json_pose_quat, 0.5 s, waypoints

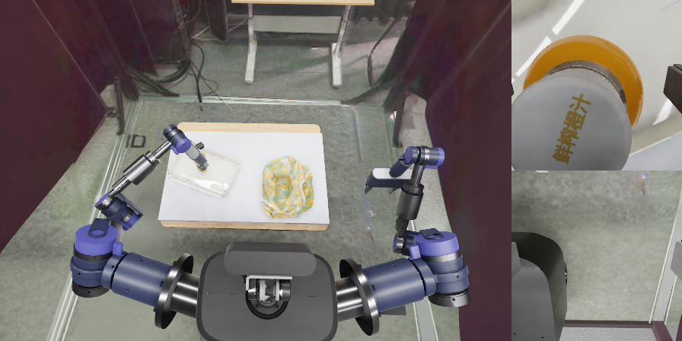R 411 -475 185, 2 1 -100, 1 -100 -1, 90. L 594 307 118, 18 -18 -97, -73 -68 -1, 90. Camera -122 16 1380, 46 2 -89, 2 -100 -1
{"right": {"position": [0.411, -0.475, 0.185], "rotation": [0.005, -1.000, -0.004, -0.009], "gripper": 0.090}, "left": {"position": [0.594, 0.307, 0.118], "rotation": [0.048, 0.910, -0.395, 0.119], "gripper": 0.090}}

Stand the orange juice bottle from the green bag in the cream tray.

{"right": {"position": [0.412, -0.477, 0.185]}, "left": {"position": [0.593, 0.306, 0.156], "gripper": 0.089}}
